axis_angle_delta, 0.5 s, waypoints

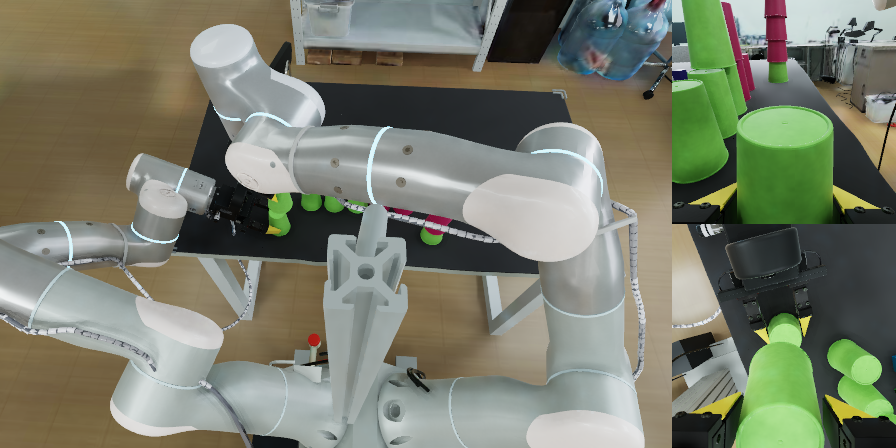R 436 216 209, -2 -4 -100, 94 -33 0, 47. L 453 243 32, -9 -92 -39, -100 9 0, 54. Camera -90 49 962, 50 3 -86, 6 -100 0

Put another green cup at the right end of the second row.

right position: 2.3 -7.1 2.4; rotation: 0.89 -0.42 -0.18 1.1; gripper: 4.0
left position: 0.0 0.1 5.2; rotation: -0.79 0.44 -0.42 0.5; gripper: 4.4
